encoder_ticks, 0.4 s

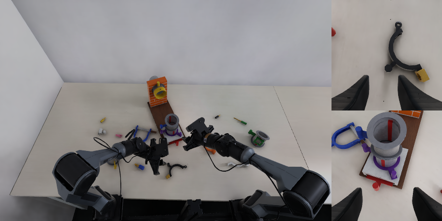R joints 33 79 -43 4 14 -4, 279 -57 162, 53 47 -71, 65 -76 -2, 60. L joints -39 88 -35 -49 28 88, 191 63 74, 8 -50 -86, -99 -16 0, 33. Camera -117 41 929, 57 2 -82, 3 -100 0
2421,2946,1555,2098,2206,2002,60,1608,3048,1653,1490,2370,3045,33

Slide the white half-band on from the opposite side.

2421,2946,1555,2098,2206,2002,60,1597,3053,1665,1478,2365,3066,32
